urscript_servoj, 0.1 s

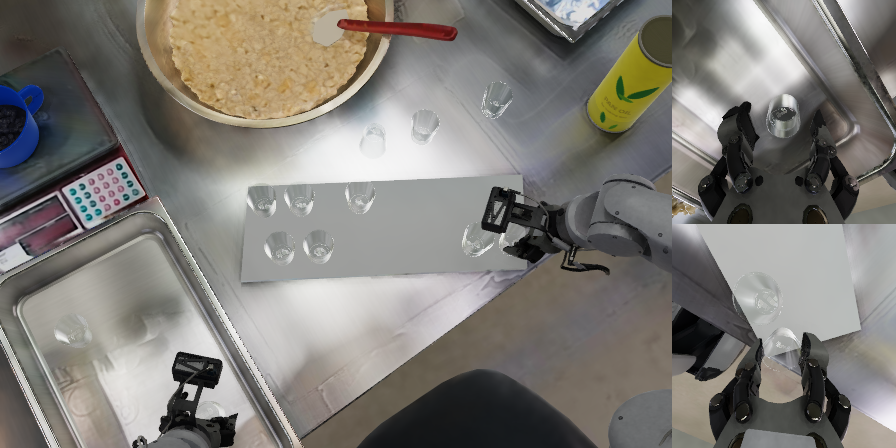R joints -32 7 13 -114 -18 -16 37, 335 -385 60, 33 27 -90, 64 -77 0, 51. L joints 141 50 -110 -125 -17 22 -10, 341 204 54, 32 -19 -93, -65 -76 -7, 75. Camera 194 53 1194, 27 -16 -95, -51 -86 0
servoj([-0.5643, 0.1244, 0.2280, -1.9933, -0.3096, -0.2811, 0.6440]) # right
rq_move(148) # right
servoj([2.4631, 0.8672, -1.9118, -2.1857, -0.2976, 0.3850, -0.1683]) # left
rq_move(96) # left

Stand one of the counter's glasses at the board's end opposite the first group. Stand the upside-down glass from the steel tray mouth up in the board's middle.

rq_move(221) # right
rq_move(103) # left
